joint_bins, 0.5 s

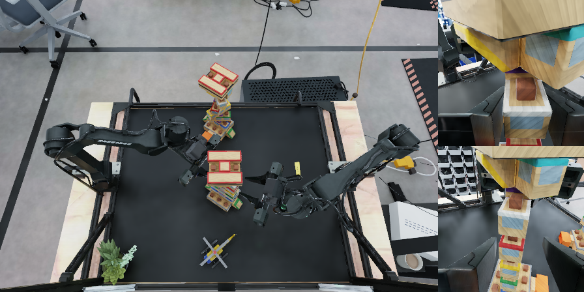R joints 32 81 54 -1 51 20, -82 -64 235, 38 88 -30, 92 -38 4, 45. L joints 11 87 51 21 45 11, -40 18 239, -56 -81 -18, -82 57 0, 31. Camera -295 17 1010, 41 0 -91, 0 -100 0

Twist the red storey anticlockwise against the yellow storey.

141 152 126 150 166 142 147 128 128 128 128 128 128 0
